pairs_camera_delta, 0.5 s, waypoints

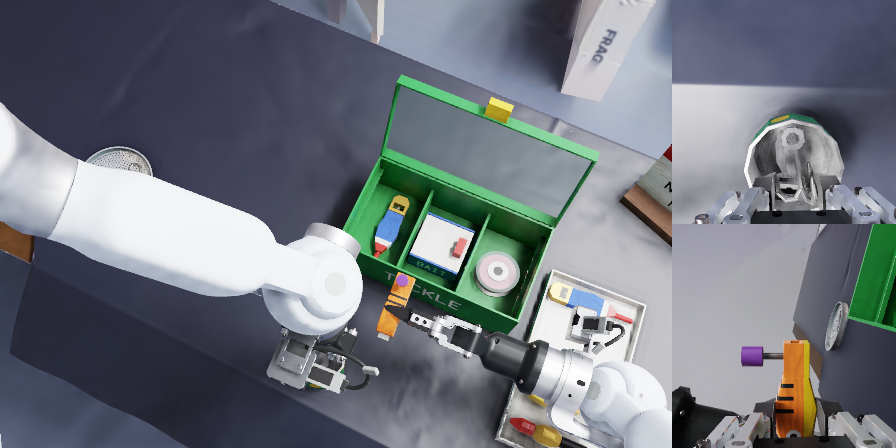R 75 110 918, -91 -35 20, 15 17 97, 30. L -21 173 982, 0 38 93, -92 -36 15, 29. Camera 1026, 0 -38 -92

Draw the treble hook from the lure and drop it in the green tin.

R: position x=+0 y=+0 z=+0 rotation rx=+0.1 ry=+0.0 rz=+0.0 grip=-12 | L: position x=+0 y=+0 z=+3 rotation rx=+0.1 ry=-0.1 rz=-0.1 grip=+15
